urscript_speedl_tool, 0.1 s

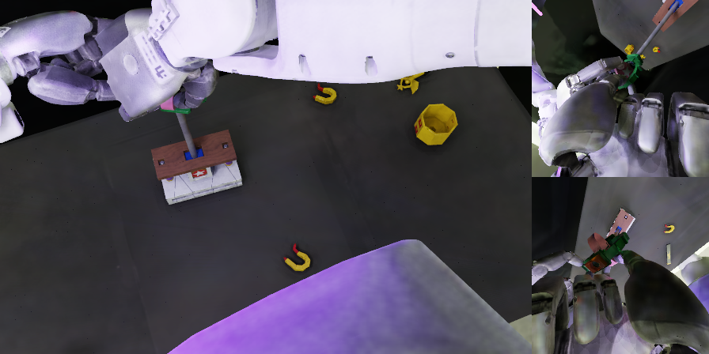R -117 498 299, 1 96 26, 100 -2 3, 13, tips -27 -85 196, -22 -103 193, -14 -76 99, 6 -79 90, 22 -88 79. L -147 476 326, 72 70 -3, 6 -2 100, 10, tips -40 86 192, -38 103 191, -18 73 100, 1 74 93, 22 80 85. Camera 789, 0 93 38, 100 0 0

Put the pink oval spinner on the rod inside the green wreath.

speedl(in_tool([-0.003, 0.000, 0.011, 0.00, 0.00, 0.00]), a=5) # right
rq_move(255) # right
set_thumb([0.000, 0.000, 0.000]) # right
set_index([0.000, 0.000, 0.000]) # right
set_middle([0.000, 0.000, 0.000]) # right
set_ring([0.000, 0.000, 0.000]) # right
set_little([0.000, 0.000, 0.000]) # right
speedl(in_tool([0.012, 0.000, 0.011, 0.00, 0.00, 0.00]), a=5) # left
rq_move(255) # left
set_thumb([0.000, 0.000, 0.000]) # left
set_index([0.000, 0.000, 0.000]) # left
set_middle([0.000, 0.000, 0.000]) # left
set_ring([0.000, 0.000, 0.000]) # left
set_little([0.000, 0.000, 0.000]) # left
